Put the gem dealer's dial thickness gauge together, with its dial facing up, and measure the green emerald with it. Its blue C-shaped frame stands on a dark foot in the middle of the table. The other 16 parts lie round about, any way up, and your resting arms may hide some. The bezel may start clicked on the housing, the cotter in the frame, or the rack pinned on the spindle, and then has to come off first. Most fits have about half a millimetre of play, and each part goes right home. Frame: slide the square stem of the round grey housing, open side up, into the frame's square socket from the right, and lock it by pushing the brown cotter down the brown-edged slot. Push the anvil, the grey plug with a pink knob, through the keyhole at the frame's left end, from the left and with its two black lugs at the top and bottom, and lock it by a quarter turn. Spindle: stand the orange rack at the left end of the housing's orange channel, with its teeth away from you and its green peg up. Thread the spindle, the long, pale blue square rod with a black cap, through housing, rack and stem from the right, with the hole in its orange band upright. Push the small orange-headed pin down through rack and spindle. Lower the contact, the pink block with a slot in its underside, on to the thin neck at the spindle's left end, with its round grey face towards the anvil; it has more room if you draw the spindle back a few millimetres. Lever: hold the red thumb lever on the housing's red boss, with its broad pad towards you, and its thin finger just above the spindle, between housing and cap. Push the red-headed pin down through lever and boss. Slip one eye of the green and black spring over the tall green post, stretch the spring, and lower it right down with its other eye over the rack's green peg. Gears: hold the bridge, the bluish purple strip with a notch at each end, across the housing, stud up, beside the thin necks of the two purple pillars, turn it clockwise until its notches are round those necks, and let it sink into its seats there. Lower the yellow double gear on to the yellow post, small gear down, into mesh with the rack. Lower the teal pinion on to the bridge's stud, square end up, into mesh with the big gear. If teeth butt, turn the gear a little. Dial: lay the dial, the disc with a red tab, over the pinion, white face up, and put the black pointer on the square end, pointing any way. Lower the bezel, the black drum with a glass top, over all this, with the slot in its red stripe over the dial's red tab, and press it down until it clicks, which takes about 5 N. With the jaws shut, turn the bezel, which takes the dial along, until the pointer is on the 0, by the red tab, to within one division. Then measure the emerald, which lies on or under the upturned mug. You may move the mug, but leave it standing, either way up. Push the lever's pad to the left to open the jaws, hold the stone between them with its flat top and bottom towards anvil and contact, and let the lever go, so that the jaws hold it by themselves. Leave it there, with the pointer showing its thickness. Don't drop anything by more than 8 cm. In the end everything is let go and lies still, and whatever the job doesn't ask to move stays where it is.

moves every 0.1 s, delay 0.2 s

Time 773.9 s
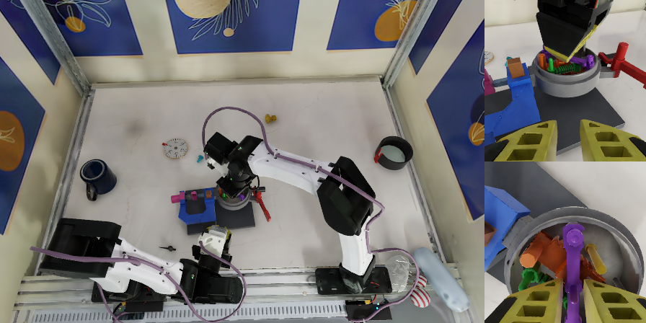C559 R488723354484598511570503572013 L481717326525525594596500474015

R500499500
R500500500
R500500499499500500510
R500500499499500500510
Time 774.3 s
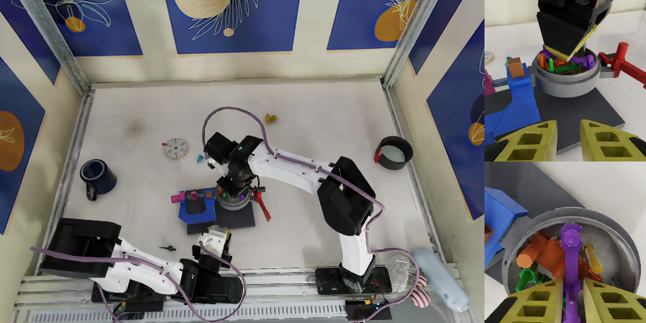C559 R488722355485598512570502572013 L481717326525525594596500474015

R499500498499500501506
R497501496
R497501496
R497501497
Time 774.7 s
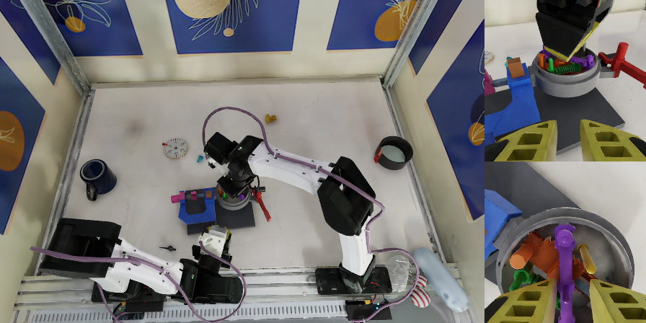C559 R488722355486598514570500571022 L481717326525525594596500474015

R497495497
R498490497
R498481497
R497471498
R496471499
R496476500
R499485498
R499488498
